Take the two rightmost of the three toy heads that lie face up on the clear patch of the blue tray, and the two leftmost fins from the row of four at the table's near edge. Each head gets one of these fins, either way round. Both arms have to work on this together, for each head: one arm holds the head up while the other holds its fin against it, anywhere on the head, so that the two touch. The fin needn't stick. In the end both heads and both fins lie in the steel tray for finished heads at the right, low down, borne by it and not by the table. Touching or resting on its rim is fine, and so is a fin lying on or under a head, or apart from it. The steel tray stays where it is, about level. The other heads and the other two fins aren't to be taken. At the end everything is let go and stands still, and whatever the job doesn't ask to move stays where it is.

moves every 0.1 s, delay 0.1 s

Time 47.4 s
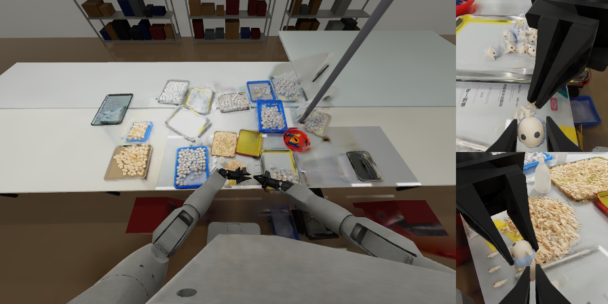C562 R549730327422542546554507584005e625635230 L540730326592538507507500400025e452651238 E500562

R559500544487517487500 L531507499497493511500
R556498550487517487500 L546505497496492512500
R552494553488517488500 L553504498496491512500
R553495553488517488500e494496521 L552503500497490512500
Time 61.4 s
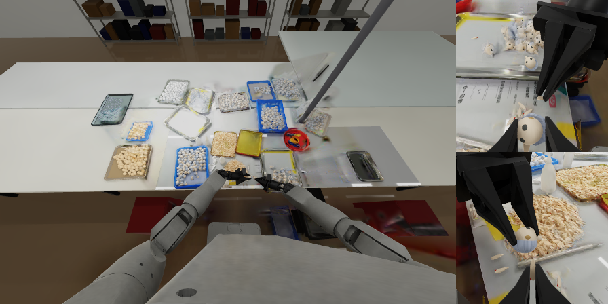C562 R546734322415531542544501590005e618640227 L539733324593537505506499400023e449650240 E500562

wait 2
R495499500
R490498501
R489499501
R489498502
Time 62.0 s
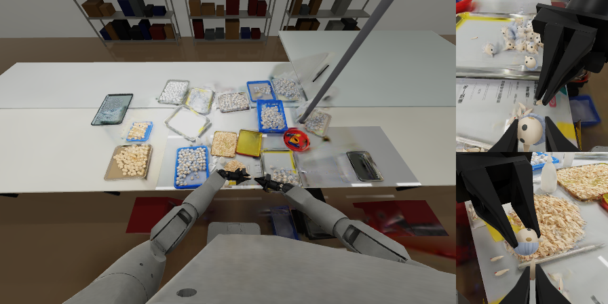C562 R544734322415531542544501590005e618640227 L539732324593537505506499400023e449650240 E500562

R492498502
R494498502
R496499501
R497499500
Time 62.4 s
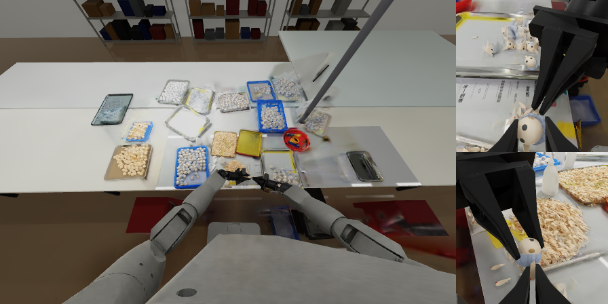C562 R542734323415531542545501589005e617641227 L538733324593538505506499400023e449650240 E500562

R498499499
R498499499
R498499499
R499499499
R499499499
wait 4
R507497501499502499500 L500498500
R515495504497504497500 L500497500
R531493512493508495500 L503497499500499500500
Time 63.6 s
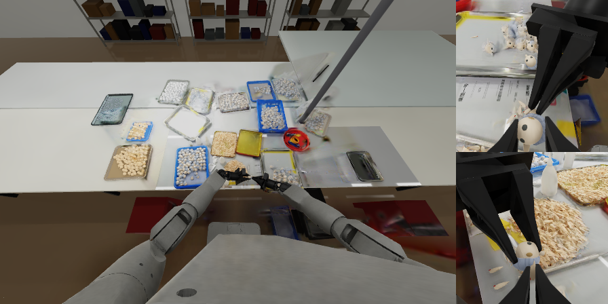C562 R541732324416533543546501589005e619640227 L538732324593538505506500400023e449650240 E500562

R547494518491511492500 L505498499500499501500
R558497529489514489500 L515501496498496505500
R561500536488515488500 L525503491497494508500
R558501539488515488500 L537503485497493509500
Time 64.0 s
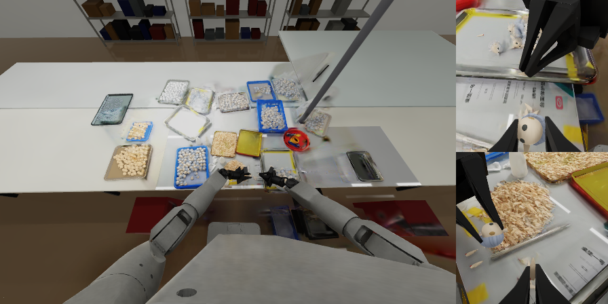C562 R560733332430552549561509579005e625635228 L542732326589544511512499401023e450651238 E500562

R556497544489515489500 L545503482497493510500
R555495546489515489500e501494517 L549501483497493510500
R556497545489516488500e497496519 L549499485497492510500
R556500542488516488500 L547500487497491511500
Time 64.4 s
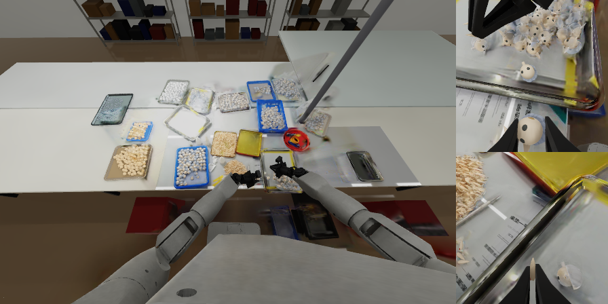C562 R583733349451570551578510561005e627632234 L558735320579559519524499403023e457653233 E500562

R551500539488515490500 L547501485497492511500
R546500539489515490500 L541503486497493509500
R544500539489515489500 L534504489497494507500
R529509528494509494500 L520508493498497504500
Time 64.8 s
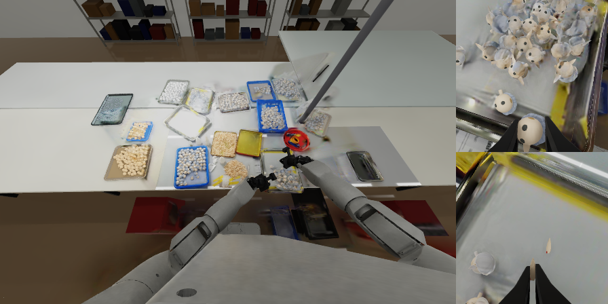C562 R602736361473586543590507543005e623631245 L574736316567570525534500406023e468653230 E500562

R515518519499503499500 L512510495
R506522507 L504513498
R502524497 L503514500
R501516499 L504510502
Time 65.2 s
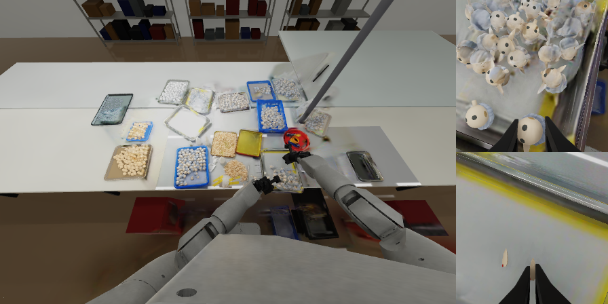C562 R606744365475587543591506540005e615632254 L575742313566571524535499406023e474652230 E500562

R501512502 L507507502e505496511
R503503505 L506502502e502497509
R503498504 L501499504
R502498502501501500517 L498499504500499500514
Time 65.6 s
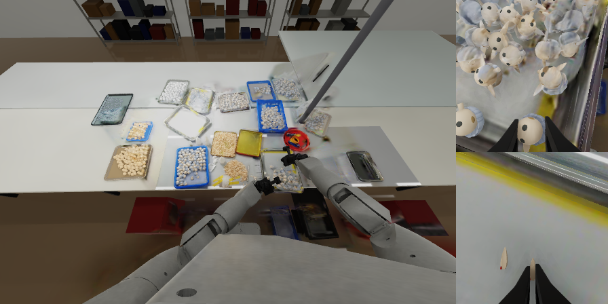C562 R605747365475587543591507540005e610633257 L578744313566571524535499406023e476651232 E500562

R504498501501501500517 L499499502500500500514
R504498500501501500510 L499500501500500500509
R504499500
R503499500
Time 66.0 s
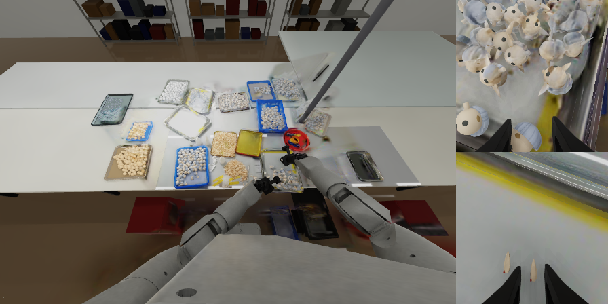C562 R604747366475586544591506541021e610633257 L578744314566571524535499406035e476651233 E500562

R503499500
R502499500
R502499499
hold
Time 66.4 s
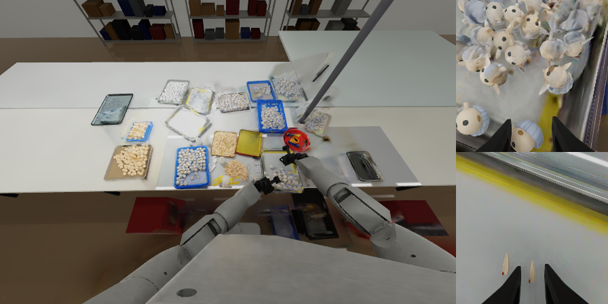C562 R605746366475586544591506540021e611633257 L578744314566571524535499406035e476651233 E500562

hold
hold
hold
hold
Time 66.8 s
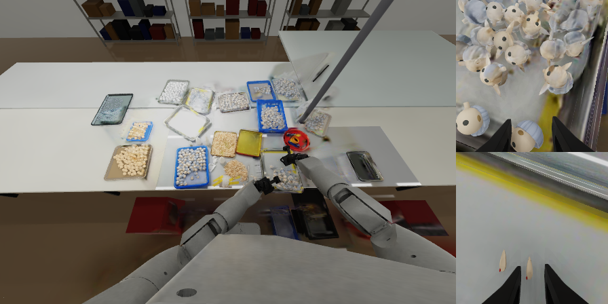C562 R605747366475586544592506540021e612633255 L578744314566571524535499406035e475652232 E500562

R499491501 L499490500
R499484500 L497481500
R503469498 L494463498
R507460496 L485456495
R513455487 L470460488
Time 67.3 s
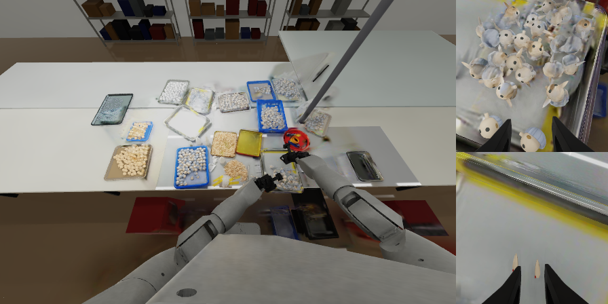C562 R603736366474586544591507540021e620631250 L577729315567570525535500406035e468653229 E500562

R518456480 L460465484
R521465471 L454473481
R522472467 L454477479
R517482472 L465485482
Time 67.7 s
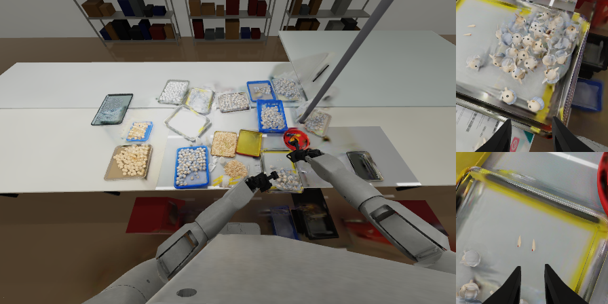C562 R610720358475586545592506540021e634625239 L562716311567570525535500406035e452654222 E500562

R512488480 L476490486
R506495490 L487496492
R499496497 L498497494
R498499499 L501499496
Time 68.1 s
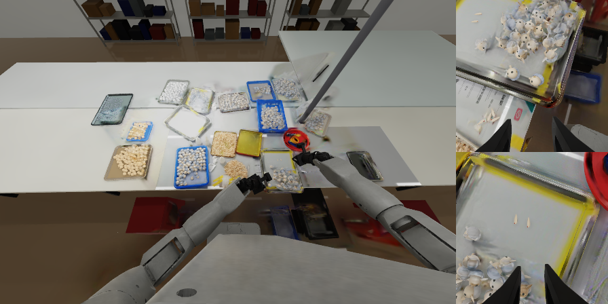C562 R613717353476586544592505540021e641622233 L554714309566571525535500406035e444654219 E500562

L501500496
L501500496
L501500496
L501500497
L500500498
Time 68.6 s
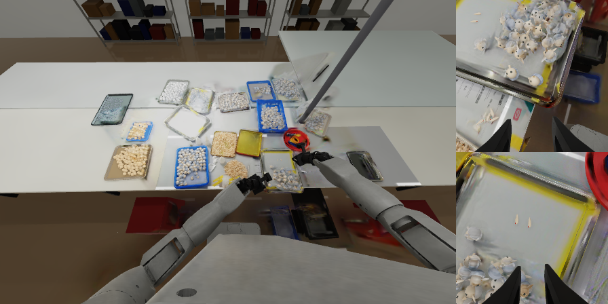C562 R613717353476586544592506540021e641622233 L554714308566571525535500406035e444654218 E500562

hold
hold
hold
hold
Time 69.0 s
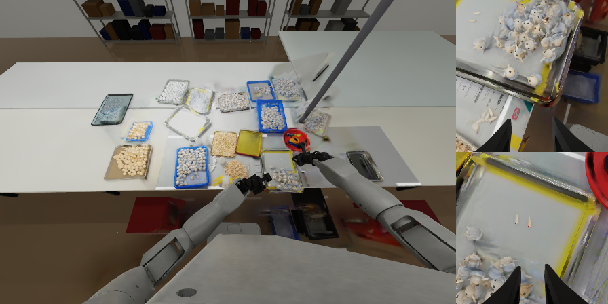C562 R613717353476586544592506540021e641622233 L554714308566571525535500406035e444654218 E500562

hold
hold
hold
hold
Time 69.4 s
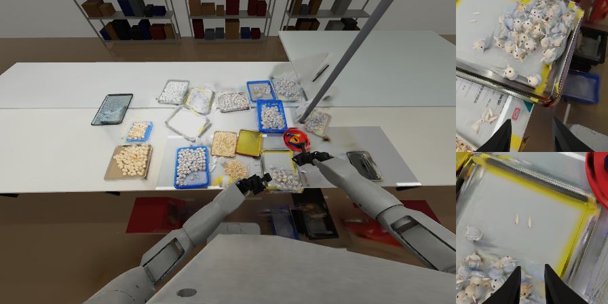C562 R613717353476586544592506540021e641622233 L555714308566571525535500406035e444654218 E500562

hold
hold
hold
hold
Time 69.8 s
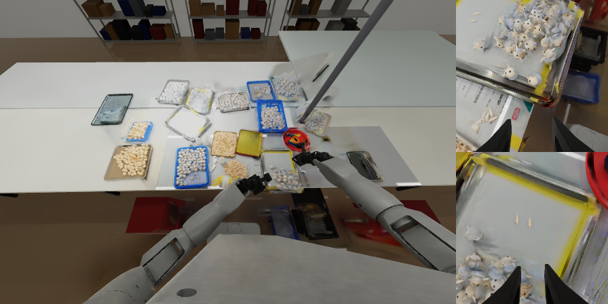C562 R613717353476586544592506540021e641622233 L555714308566571525535500406036e444654218 E500562

done
